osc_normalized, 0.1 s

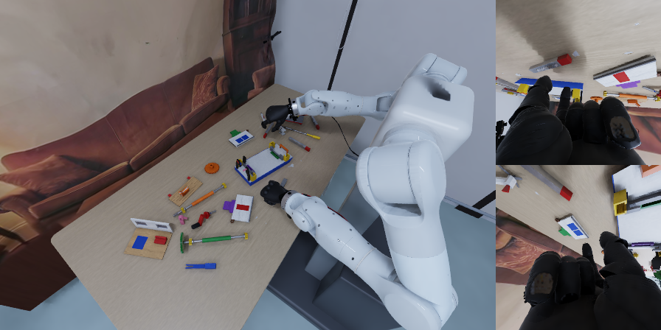R 504 -171 126, 4 44 -90, -97 -19 -14, 29, tips 6 -130 190, 6 -167 192, -6 -136 119, 4 -135 105, 26 -135 103. L 294 99 69, 9 -71 -70, 99 12 0, 34, tips 12 131 193, 16 176 191, -2 143 106, 14 142 90, 39 133 86. Camera 75 610 843, 39 -54 -75, -81 -59 0

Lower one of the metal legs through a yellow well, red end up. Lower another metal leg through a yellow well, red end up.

[0.038, -0.052, -0.043, -0.095, 0.015, -0.007, 0.37, 0.000, 0.000, 0.000, 0.000, 0.000, 0.000, 0.000, 0.000, 0.000, 0.000, 0.000, 0.000, 0.000, 0.000, 0.000, -0.002, -0.002, -0.001, 0.000, 0.000, 0.000, 0.29, 0.000, 0.000, 0.000, 0.000, 0.000, 0.000, 0.000, 0.000, 0.000, 0.000, 0.000, 0.000, 0.000, 0.000, 0.000]
